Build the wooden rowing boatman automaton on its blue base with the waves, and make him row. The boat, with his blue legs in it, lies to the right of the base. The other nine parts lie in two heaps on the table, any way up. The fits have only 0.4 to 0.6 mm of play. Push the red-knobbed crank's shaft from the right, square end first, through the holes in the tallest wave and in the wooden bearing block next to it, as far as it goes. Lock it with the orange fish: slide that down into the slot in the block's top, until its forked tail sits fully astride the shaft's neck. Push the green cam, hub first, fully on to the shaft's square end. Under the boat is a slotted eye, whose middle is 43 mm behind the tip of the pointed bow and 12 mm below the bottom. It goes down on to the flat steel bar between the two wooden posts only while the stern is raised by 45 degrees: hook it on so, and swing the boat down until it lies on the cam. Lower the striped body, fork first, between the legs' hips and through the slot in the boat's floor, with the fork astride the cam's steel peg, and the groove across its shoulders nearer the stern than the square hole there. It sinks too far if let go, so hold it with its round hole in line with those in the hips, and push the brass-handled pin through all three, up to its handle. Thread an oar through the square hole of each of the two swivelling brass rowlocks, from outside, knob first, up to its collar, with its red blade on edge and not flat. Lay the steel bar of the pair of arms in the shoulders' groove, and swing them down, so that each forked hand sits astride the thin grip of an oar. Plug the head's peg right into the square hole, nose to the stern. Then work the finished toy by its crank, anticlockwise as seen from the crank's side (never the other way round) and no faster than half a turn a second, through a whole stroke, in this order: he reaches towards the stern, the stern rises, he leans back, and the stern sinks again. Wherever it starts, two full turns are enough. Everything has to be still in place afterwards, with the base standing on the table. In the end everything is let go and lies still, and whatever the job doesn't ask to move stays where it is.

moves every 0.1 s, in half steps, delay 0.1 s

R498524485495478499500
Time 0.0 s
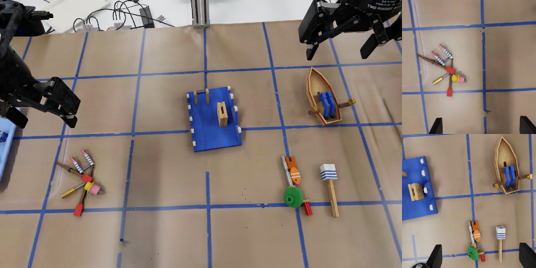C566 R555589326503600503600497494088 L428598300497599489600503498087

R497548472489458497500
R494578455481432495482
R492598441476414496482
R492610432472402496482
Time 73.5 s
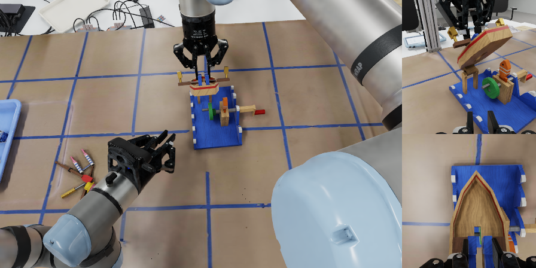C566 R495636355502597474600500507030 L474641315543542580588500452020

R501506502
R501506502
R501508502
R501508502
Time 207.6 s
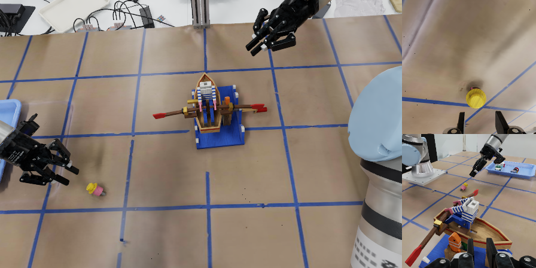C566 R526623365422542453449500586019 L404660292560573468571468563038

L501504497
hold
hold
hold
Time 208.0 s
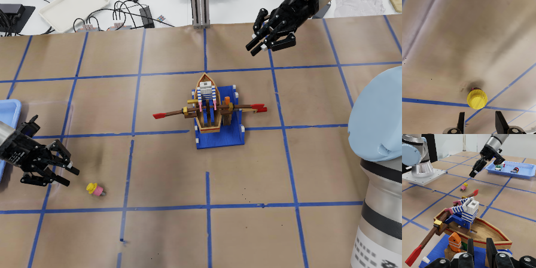C566 R526623365422542453449500586019 L404660292561572468571468563038

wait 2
L513514494498498501500
L524530490497496502500
L535542484495496503500
L541550480494496501500
L540548481
L536544483
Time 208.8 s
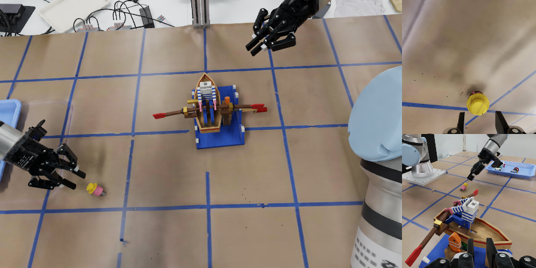C566 R526623365422542453449500586019 L408665290561572467570470565038

L530536484
L523528488
L516518492
L511512495
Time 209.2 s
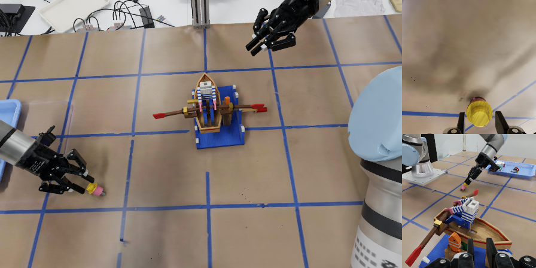C566 R526623365422542453449500586019 L412669288561572467570471566038

L505506497500500500461
L503504498500500500461
L502502499500500500461
hold
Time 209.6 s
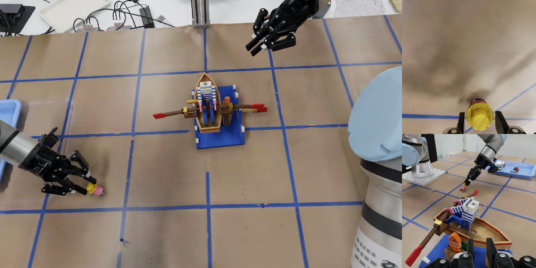C566 R526623365422542453449500586019 L413670288561571467570471566032

L500500500500500500474
L500500500500500500478
L500500500500500500478
L500500500500500500478
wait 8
L499470503
L500440504
L506416541486486520490
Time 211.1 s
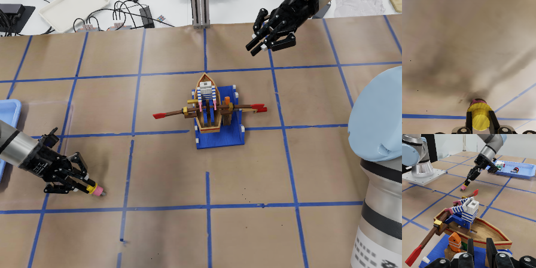C566 R526623365422542453449500586019 L413670287561571466570471566022

L511400580472474538490
L526400620458458558490
L541402648450444572490
L565402664453434580490
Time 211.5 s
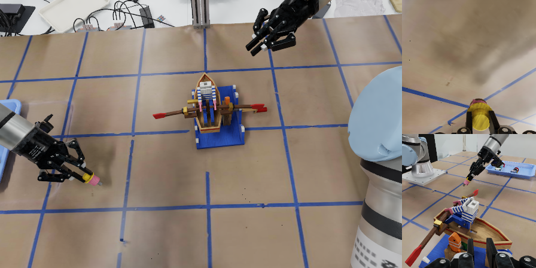C566 R526623365422542453449500586019 L414659295555575464566487574022

L585406671455426584490
L607406669464422583490
L625406663471420583490
L642406652480418578490
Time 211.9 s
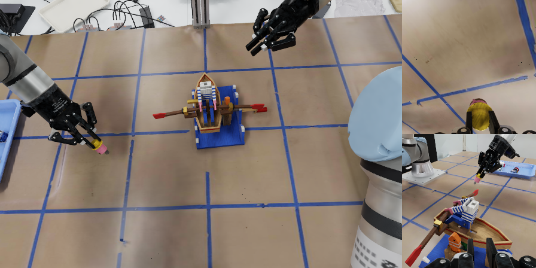C566 R526623365422542453449500586019 L423648315538584462540522589022

L656406641485416575490
L670408626492414568490
L679408613499414564490
L689410596505414558490
